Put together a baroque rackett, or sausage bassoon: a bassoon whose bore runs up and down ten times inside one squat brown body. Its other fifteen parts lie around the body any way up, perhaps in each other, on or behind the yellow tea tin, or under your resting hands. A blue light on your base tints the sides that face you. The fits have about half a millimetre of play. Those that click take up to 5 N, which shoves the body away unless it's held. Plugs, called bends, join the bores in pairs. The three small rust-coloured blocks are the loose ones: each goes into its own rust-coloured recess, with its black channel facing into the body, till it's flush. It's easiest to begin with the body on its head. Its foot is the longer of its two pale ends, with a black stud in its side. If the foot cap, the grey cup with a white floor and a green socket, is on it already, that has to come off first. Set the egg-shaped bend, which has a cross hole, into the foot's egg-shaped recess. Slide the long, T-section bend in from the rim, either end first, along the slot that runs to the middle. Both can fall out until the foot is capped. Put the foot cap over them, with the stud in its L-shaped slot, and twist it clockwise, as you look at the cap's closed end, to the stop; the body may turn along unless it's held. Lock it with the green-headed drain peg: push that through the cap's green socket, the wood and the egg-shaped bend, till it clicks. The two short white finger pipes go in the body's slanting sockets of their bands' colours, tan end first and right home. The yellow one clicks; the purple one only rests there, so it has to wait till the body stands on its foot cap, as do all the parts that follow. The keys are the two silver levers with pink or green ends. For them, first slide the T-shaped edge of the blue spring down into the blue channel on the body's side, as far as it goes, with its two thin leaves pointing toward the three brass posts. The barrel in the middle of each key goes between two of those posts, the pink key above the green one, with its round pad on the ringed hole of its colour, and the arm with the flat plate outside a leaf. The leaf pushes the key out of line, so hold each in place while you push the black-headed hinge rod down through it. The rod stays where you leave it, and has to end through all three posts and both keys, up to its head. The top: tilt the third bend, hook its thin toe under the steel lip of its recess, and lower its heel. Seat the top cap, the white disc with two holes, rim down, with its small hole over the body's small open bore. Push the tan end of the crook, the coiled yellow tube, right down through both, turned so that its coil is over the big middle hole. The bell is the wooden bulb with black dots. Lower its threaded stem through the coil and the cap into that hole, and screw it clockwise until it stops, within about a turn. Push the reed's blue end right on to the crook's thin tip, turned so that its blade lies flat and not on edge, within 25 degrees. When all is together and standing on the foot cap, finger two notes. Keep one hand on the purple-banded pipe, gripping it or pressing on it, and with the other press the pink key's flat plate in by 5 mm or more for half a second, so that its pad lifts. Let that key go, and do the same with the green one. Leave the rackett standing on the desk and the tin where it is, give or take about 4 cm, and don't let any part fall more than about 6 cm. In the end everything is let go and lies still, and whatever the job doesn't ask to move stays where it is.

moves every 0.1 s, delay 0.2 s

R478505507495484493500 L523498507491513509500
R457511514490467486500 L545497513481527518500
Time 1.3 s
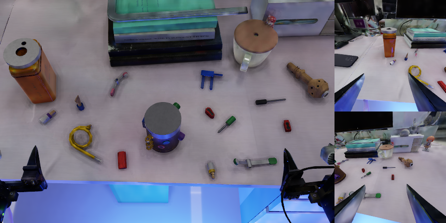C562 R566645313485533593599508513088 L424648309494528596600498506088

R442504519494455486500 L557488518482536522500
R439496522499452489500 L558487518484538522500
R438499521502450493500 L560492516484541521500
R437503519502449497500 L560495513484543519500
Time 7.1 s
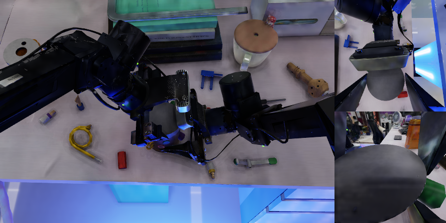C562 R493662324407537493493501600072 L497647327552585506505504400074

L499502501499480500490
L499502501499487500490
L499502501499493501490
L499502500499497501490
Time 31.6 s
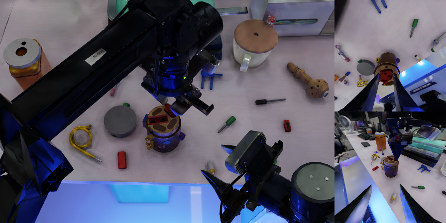C562 R517639304429539558564503576059 L499642329498600503575503434026

R500498501
hold
hold
hold
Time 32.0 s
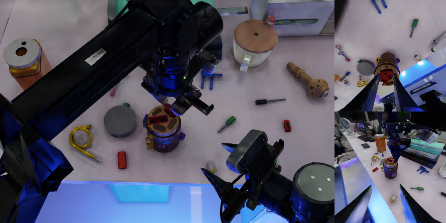C562 R517637304429537559565502576059 L499642329498600503575503434026

hold
L500501499499501501500
L500503499498501502500
L500505499498501502500
L499506499
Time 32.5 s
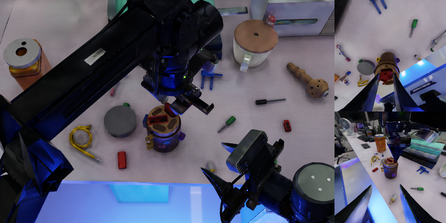C562 R517637304429537559565502576059 L499641329499600503575503434026

L500503499
L500502500
L500502500
L500502500
hold
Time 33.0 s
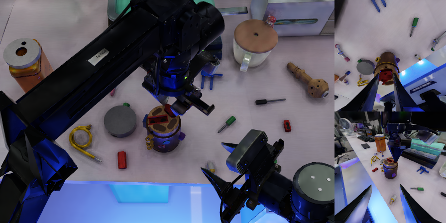C562 R517637304429537559565502576059 L499642329497600502575503433026

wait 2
L500502500
L500502500
L500502500
L500501501
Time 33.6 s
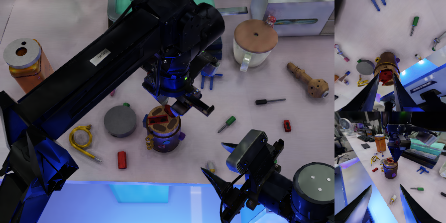C562 R517637304429537559565502576059 L499643329497600501574503433026

L500501501
hold
L500499500
L500499500
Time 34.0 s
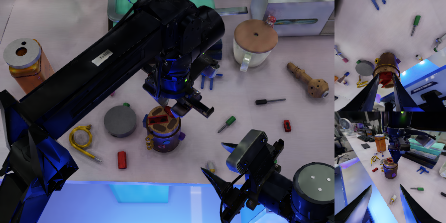C562 R517637304429537559565502576059 L499644329496600501574503433026

hold
hold
hold
hold
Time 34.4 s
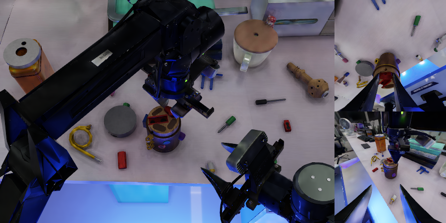C562 R517637304429537559565502576059 L499644329496600501574503433026

L500500500
hold
hold
hold
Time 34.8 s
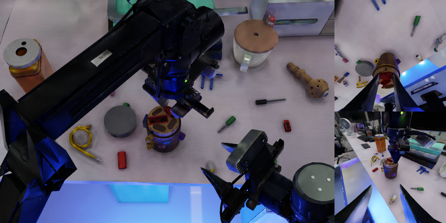C562 R517637304429537559565502576059 L499644329497600501574503433026

hold
hold
L500500500500500500514
L500500500500500500508
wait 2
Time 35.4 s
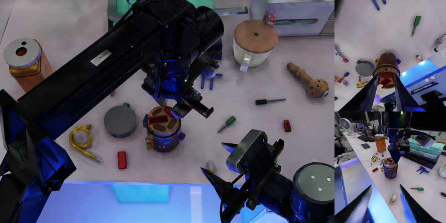C562 R517637304429537559565502576059 L499644329497600501574503433033

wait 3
L500495500501500499500
L500489500
L500485500502500498500
L500484500502500498500
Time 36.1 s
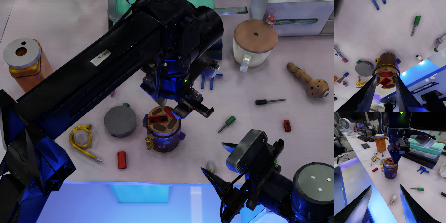C562 R517637304429537559565502576059 L499644329497600502574503433034

L500490500
L499494500
hold
hold
